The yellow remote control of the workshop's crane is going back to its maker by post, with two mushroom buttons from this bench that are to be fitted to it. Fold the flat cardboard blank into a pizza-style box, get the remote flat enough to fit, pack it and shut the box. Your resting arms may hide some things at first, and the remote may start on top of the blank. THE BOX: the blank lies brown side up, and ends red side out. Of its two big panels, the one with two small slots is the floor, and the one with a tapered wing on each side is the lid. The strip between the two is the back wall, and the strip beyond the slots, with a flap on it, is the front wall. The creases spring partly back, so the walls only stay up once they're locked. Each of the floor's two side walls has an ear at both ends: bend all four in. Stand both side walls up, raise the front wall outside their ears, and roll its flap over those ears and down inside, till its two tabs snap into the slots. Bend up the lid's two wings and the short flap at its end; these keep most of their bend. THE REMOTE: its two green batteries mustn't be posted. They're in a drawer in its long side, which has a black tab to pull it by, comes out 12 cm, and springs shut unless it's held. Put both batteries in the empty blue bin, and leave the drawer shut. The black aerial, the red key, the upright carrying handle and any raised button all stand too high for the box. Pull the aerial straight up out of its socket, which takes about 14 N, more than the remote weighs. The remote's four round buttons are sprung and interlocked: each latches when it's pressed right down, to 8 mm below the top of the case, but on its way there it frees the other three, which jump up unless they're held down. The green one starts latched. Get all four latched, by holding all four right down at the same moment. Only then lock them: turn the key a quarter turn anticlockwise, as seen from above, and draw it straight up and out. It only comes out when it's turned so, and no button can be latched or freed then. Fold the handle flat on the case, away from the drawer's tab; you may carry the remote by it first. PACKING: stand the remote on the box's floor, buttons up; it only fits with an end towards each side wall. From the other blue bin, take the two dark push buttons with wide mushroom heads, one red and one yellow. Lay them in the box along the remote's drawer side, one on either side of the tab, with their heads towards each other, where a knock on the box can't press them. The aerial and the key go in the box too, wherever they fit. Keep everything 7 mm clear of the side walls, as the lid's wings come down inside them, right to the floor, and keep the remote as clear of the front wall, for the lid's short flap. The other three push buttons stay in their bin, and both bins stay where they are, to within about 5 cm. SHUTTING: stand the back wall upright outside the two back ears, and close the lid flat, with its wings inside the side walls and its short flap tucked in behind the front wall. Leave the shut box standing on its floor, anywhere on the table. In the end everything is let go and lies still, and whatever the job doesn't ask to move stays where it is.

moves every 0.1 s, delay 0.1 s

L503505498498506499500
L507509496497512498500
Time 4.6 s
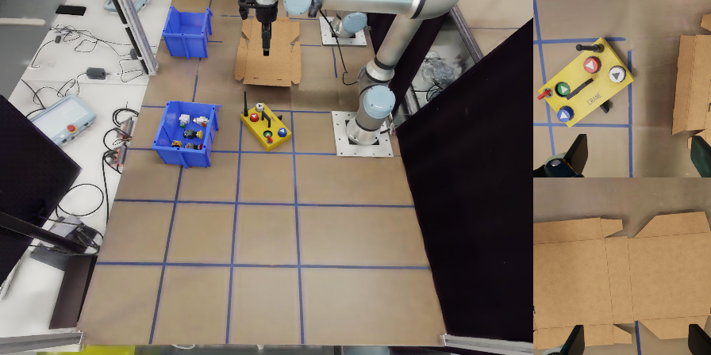C562 R494679598509600497511502599087 L502678482503600493502507600088

L509512494495516498500
L512515493494519498500
L513516492494521498500
L513516493494521498500
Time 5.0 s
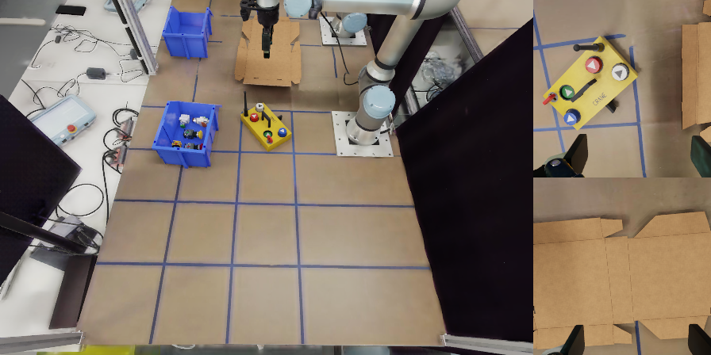C562 R494679598509600497511502599087 L504680481504599489514510599088

L513516492494522497500
L513517492494522497500
L513516492494522497500
L513516492494522497500
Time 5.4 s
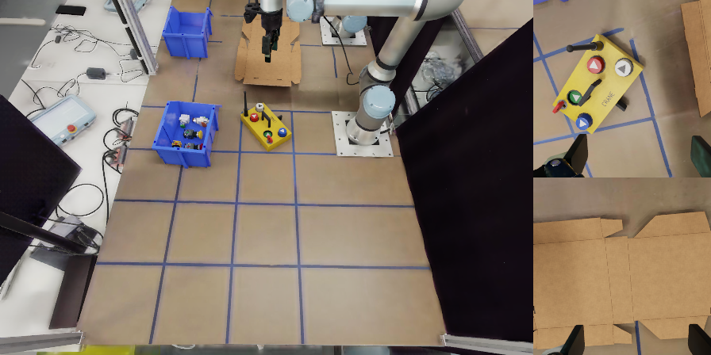C562 R494679598509600497511502599087 L508685479504598483534515593088

L513517492493522497500
L513516492493522498500
L513517492493522498500
L513517492493523498500
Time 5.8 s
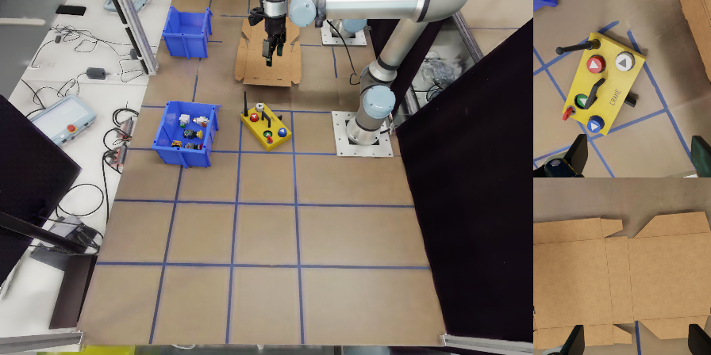C562 R494679598509600497511502599087 L511689477503597478548518586088

L513516493494522497500
L513516492494522497500
L513517492494522497500
L512516492494522497500
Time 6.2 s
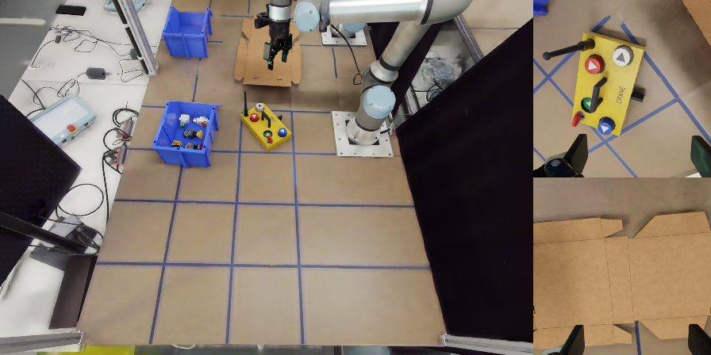C562 R494679598509600497511502599087 L514693475500596472564521574088

L512517492494522497500
L513517492493523497500
L512517493493522498500
L512517493493522498500
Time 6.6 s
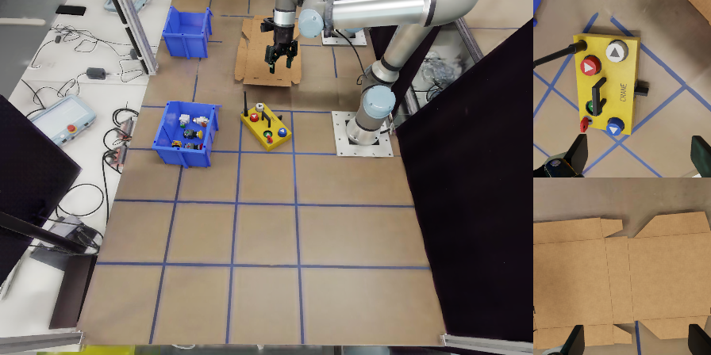C562 R494679598509600497511502599087 L517697473497595468577523560088

L512518493493522498500
L511517493494522497500
L510518493494522497491
L510519493494523497491
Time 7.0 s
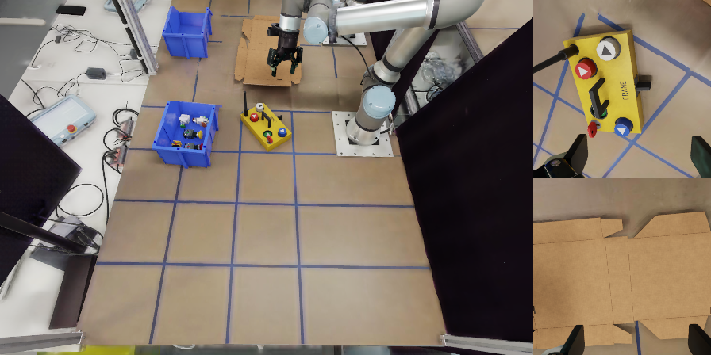C562 R494679598509600497511502599087 L520701472493593463587524543088

L509519493494522497491
L509519493494522497490
L508520493493522497492
L507519494493521498494
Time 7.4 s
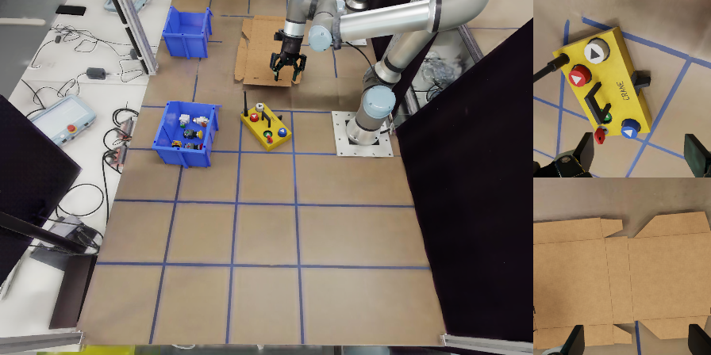C562 R494679598509600497511502599087 L522706470488591460595523523079

L506520494493522498489
L506521494493522498490
L505520494494522497493
L505521494494522497490
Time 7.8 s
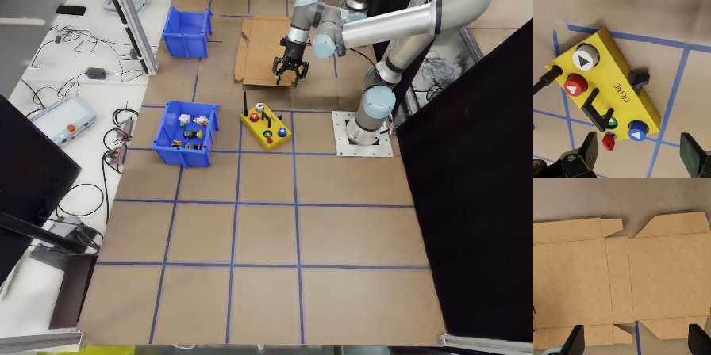C562 R494679598509600497511502599087 L523711468483589458597522507071

L504521494494523497494
L504521495494522497495
L503521495493522497489
L502522495493523497493
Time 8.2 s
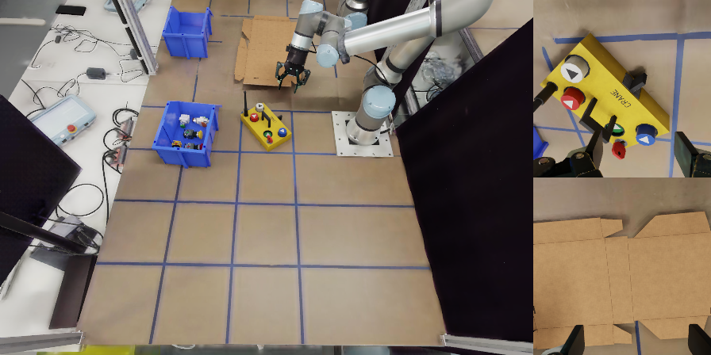C562 R494679598509600497511502599087 L525716467477588458597519487064

L501522496493522498494
L501522496493522498489
L500523496493522497493
L500522496494522497495
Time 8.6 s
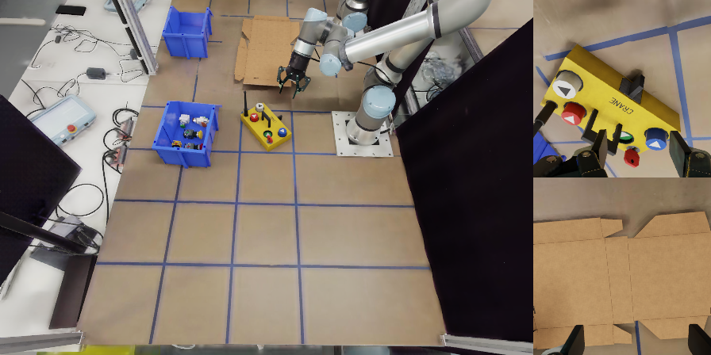C562 R494679598509600497511502599087 L525721466471586457594516468057

L499522496494522497490
L498523496494522497493
L498522496494521497495
L498521497494521497490
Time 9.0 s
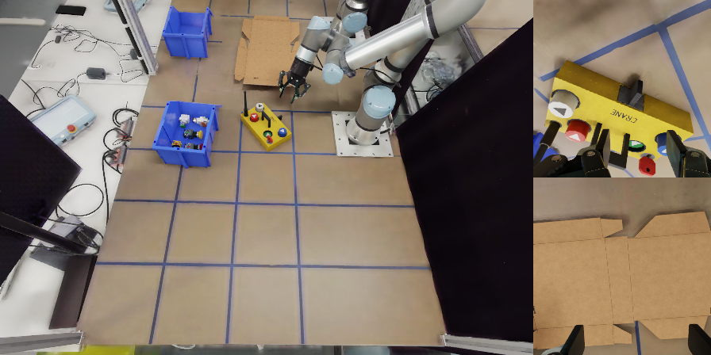C562 R494679598509600497511502599087 L525727465465584459586512451050

L498520497494520498493
L498519497494519498495
L499517497495517498495
L499516497495515498500
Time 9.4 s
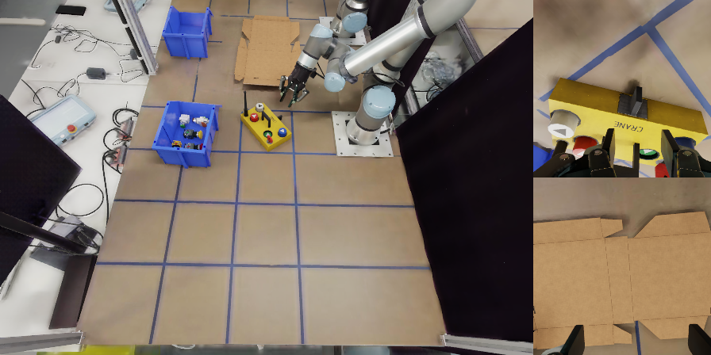C562 R494679598509600497511502599087 L524732464460583461576506435042

L499514498496514498500
L499513498496513498500
L499512498497512499500
L499511498497511499500
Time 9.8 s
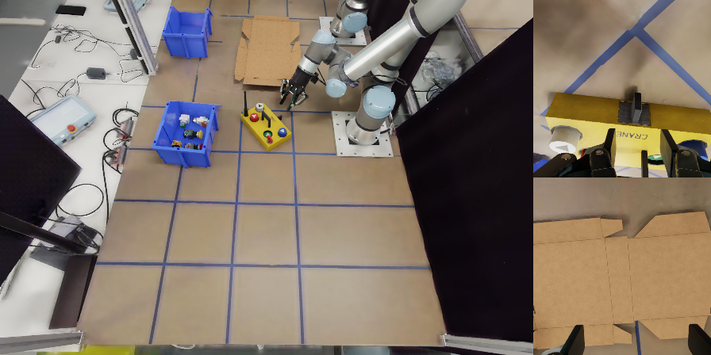C562 R494679598509600497511502599087 L524735464457582463569503427042

L499510498497509499500
L499508499498508499500
L499507499498505499500
L499506499499504500500
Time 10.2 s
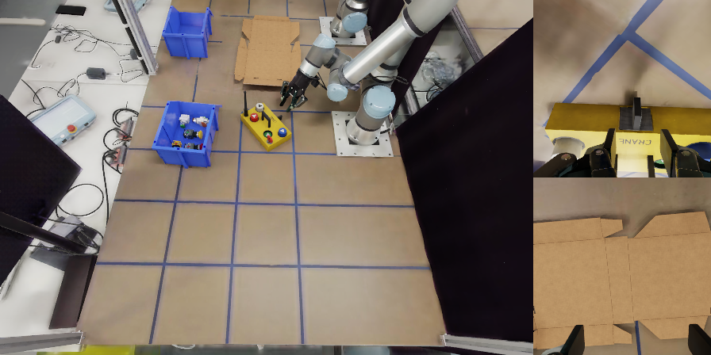C562 R494679598509600497511502599087 L524738464455582465563501422042

L499506499
L499506499
L499505499
L499505499
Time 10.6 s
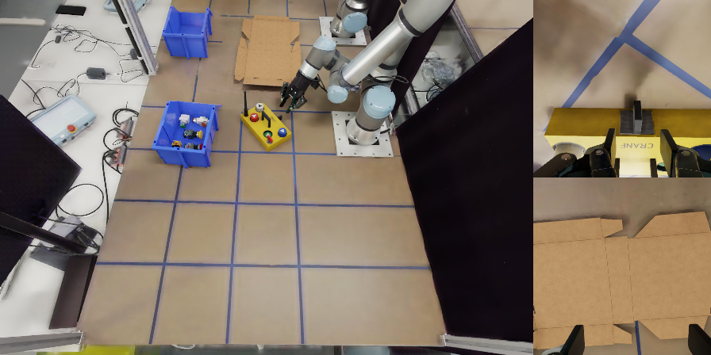C562 R494679598509600497511502599087 L524739463454582465560500420042

L500505499
L500505499
L500504499
L500504499
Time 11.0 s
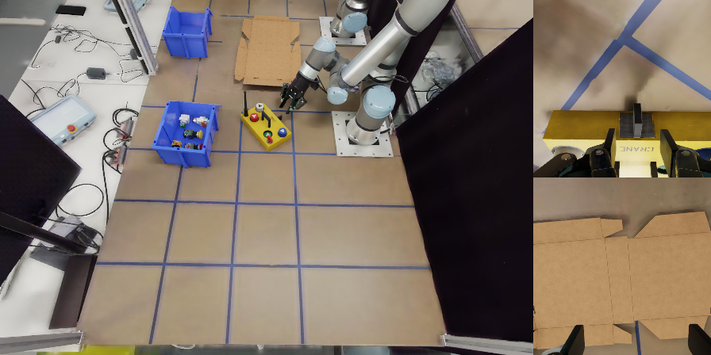C562 R494679598509600497511502599087 L524740463454582466560500420042

L499504499
L499504499
L499504499
L499504499500501499500
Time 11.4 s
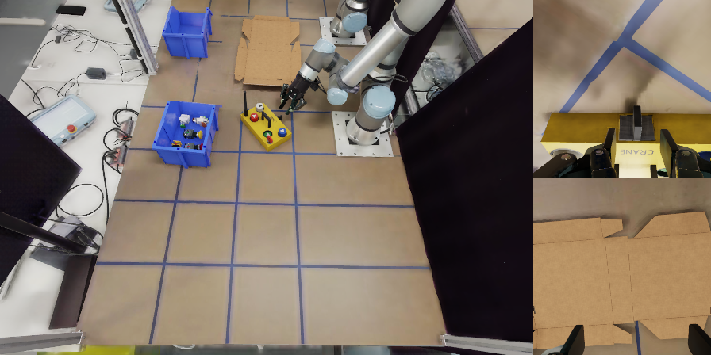C562 R494679598509600497511502599087 L523741463454582466560500420042

L500504499
L500503499
L500502500
hold
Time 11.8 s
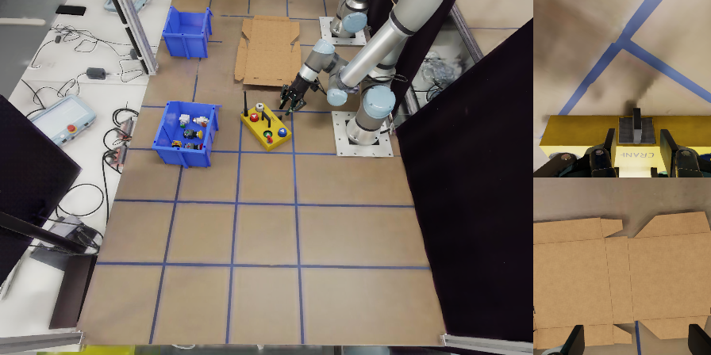C562 R494679598509600497511502599087 L523742463454582466560500420042

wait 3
R500501494
R500501488500498500500
R500502482
R500502478500497500500
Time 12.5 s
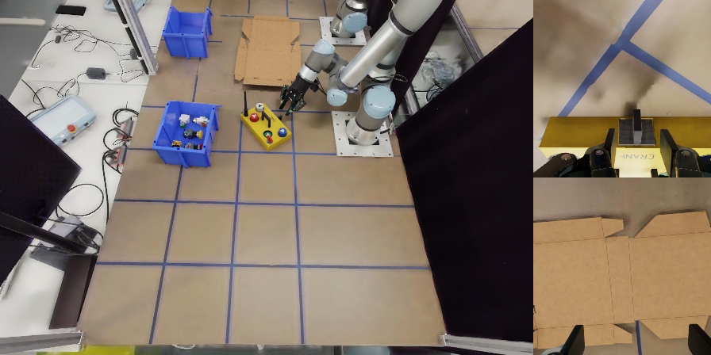C562 R494679597509600498511501599087 L523742463454582466560500420042

R499502476500497501500
R499502475500497501500
R499502475500497501500
R499502477500497501500
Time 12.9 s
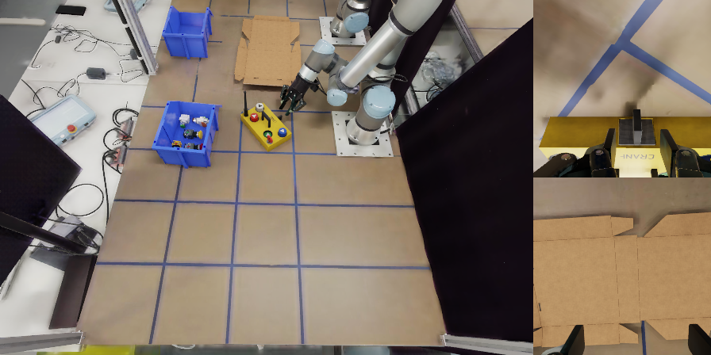C562 R494680591509600498509501600087 L523742463454582466560500420042

R499502477500497500500
R499502476500497500500
R499502476500496500500
R500502475500496501500
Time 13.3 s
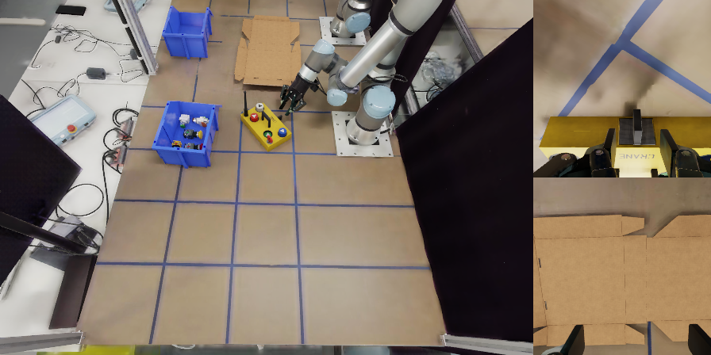C562 R494680586509600498506501600087 L523742463454582466560500420042

R500502475500496501500
R500502475500497501500
R499502475500497501500
R499502476500497500500
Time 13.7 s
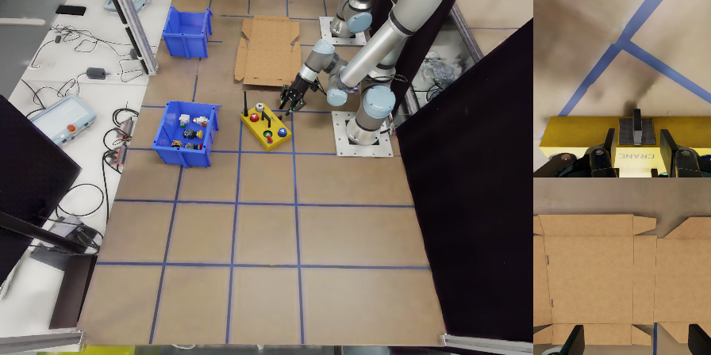C562 R494681579508600498503501600087 L523742463454582466560500420042

R499502476500497500500 L499502499500500500495
R499502476500497500500 L499503498500500500495
R499502475500497500500 L498504498500500500495
R499502475499497501500 L498505498
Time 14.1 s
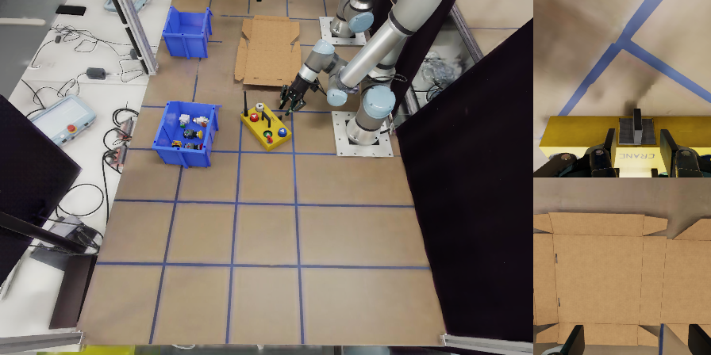C562 R494681574508600499500501600087 L523742463454582466560500420040

R499502475499497501500 L498506498
R500502475499496501500 L498507497
R500502475500496501500 L498507497
R500502476500497500500 L498506497
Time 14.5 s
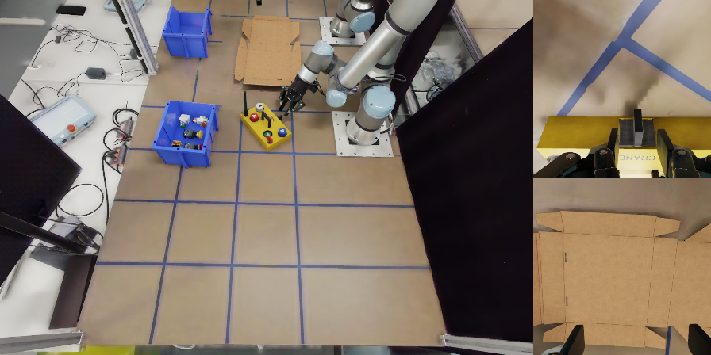C562 R494682568507600498497502600087 L522744462454582466560500420037

R500502476500497500500 L498506498
R499502476500497500500 L498506498
R499502476500497501500 L498507498
R499502475500497501500 L498507497
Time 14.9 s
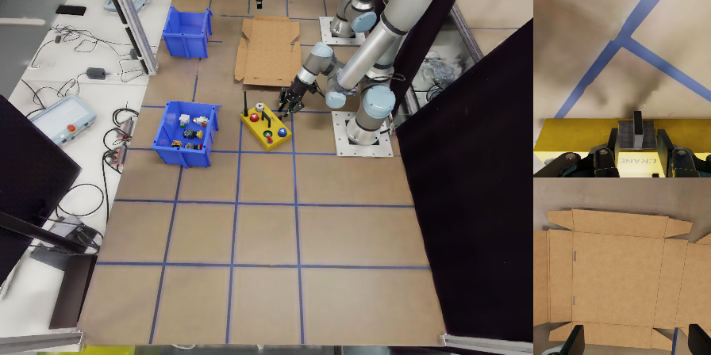C562 R494682562508600499495502600087 L522745462454582466560500420037

R499502475500497501500 L498507497
R499503475500496501500 L498507497
R500503475500496500500 L498507497
R500502476500497500500 L499506498
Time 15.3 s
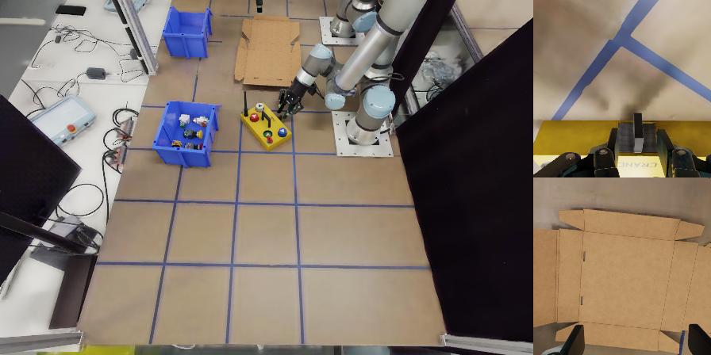C562 R494683557507600499492502600087 L521746461454582466560500420037

R500502476500497500500 L499506498500500500492
R500502476500497500500 L499506498500500500492
R500502476500497501500 L498506498500500500492
R500502475500497501500 L498507497
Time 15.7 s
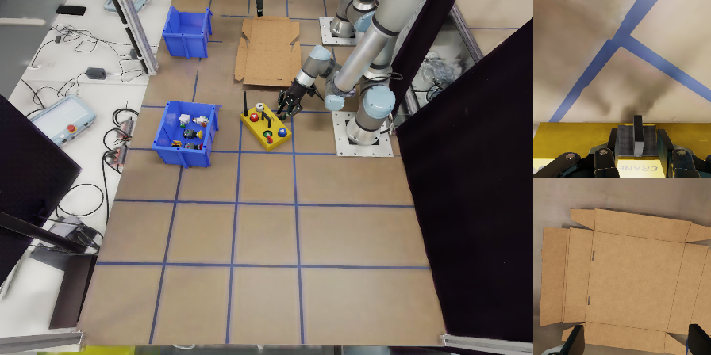C562 R494684551507600499490502599087 L520747461454582466560500420034

R499502475500497501500 L498507497
R499502475500496501500 L498507497
R499503475500496500500 L498507497
R499503476500497500500 L498506498
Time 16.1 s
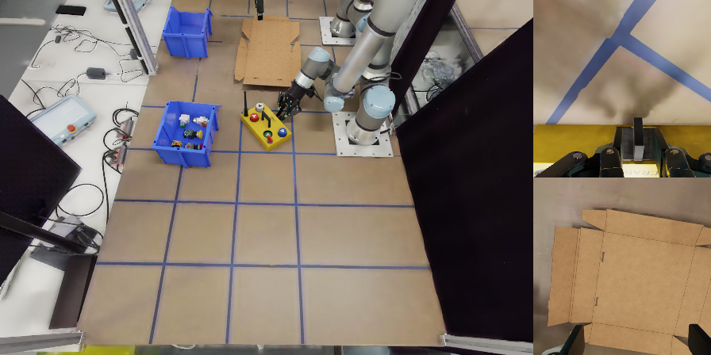C562 R494684545506600499487502599087 L520749460454582466560500420029

R499503476500497500500 L499505498
R500503476500497500500 L500503499
R500503476500497500500 L500502499
R500503475500497501500
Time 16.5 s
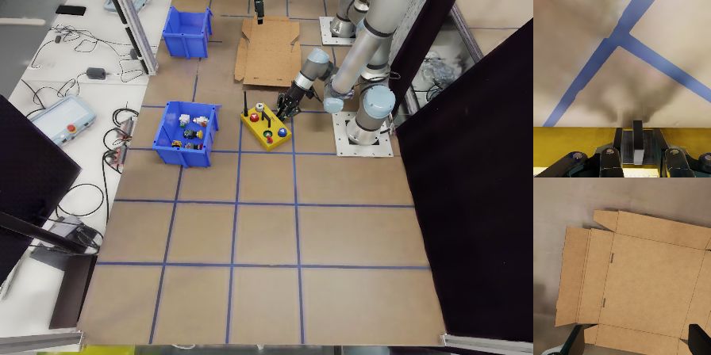C562 R494685540506600499484502599087 L519750459454582466560500420029

R500503475500497501500
R500502475500497501500
R500502475500496501500
R500502476500497500500
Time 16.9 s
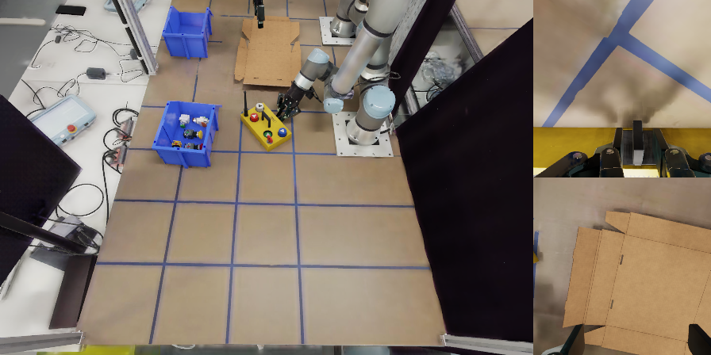C562 R494685534506600499482502598087 L519750459454582466560500420029

R501503477500497500491
R501504477500497500491
R502505476500497500491
R503506476500496500490
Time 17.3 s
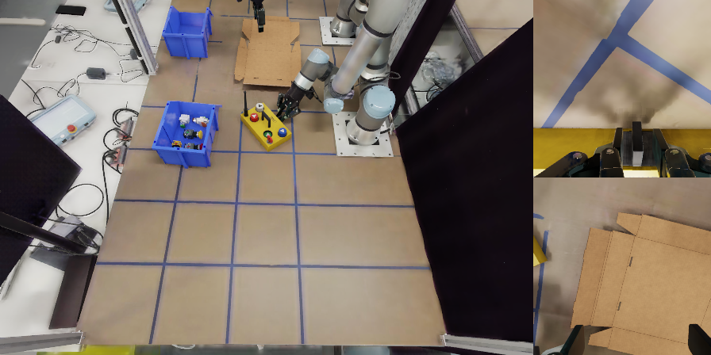C562 R495686528506600499479502598082 L519750459454582466560500420029

R503506475500496501500
R503506475500496501500
R503506475500497501500
R502506477500497501500
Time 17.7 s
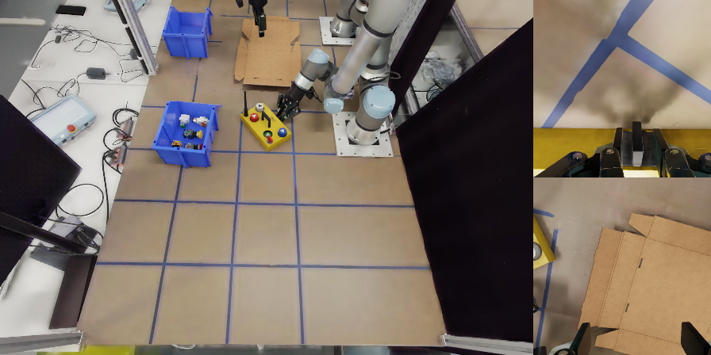C562 R495687523505600500476502597077 L519750459454582466560500420029

R503507478500497500495 L500500500500499500472
R504508478500497500495 L500500500500499500472
R505509478500497500495 L500500500500499500472
R506510478500497501490
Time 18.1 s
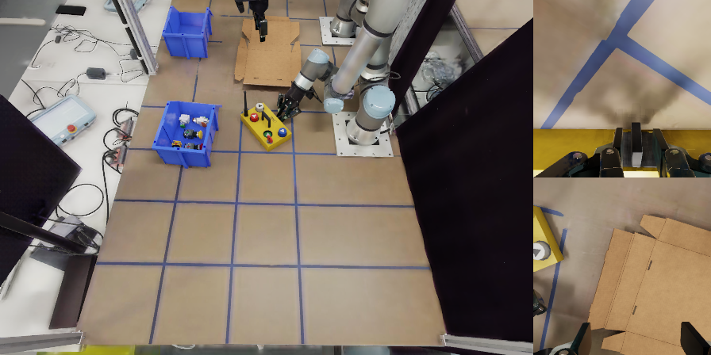C562 R496689517505600500473502596076 L520750459454582466560500420023

R506510478500497501500 L499499501500500500483
R506510478500497501500 L499499501500500500492
R506510478500496501500 L499500500500500500492
R505509479500497500504 L499500500500500500492
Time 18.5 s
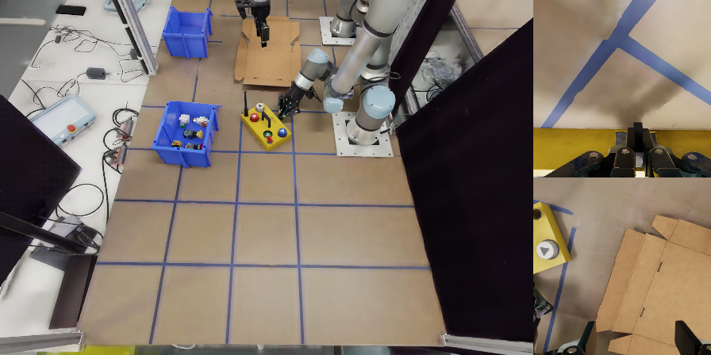C562 R498691512504600500471501596068 L519750459455582465560500420009

R506510479500497500496 L502500502
R507511480500497500500 L504500503
R508512480500497500500 L506500504
R508512480500496501495 L508500505
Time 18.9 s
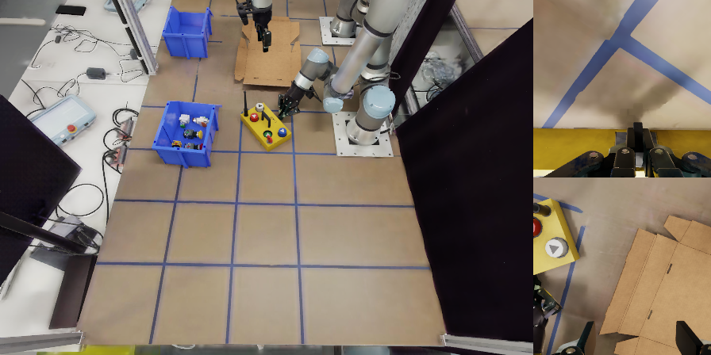C562 R500694507504600500468501595067 L520750460454582465560500420009

R509513480500496501500 L509500506
R509513480500496501500 L510500506
R509513480500497501500 L510501506
R509513482500497500500 L509501505
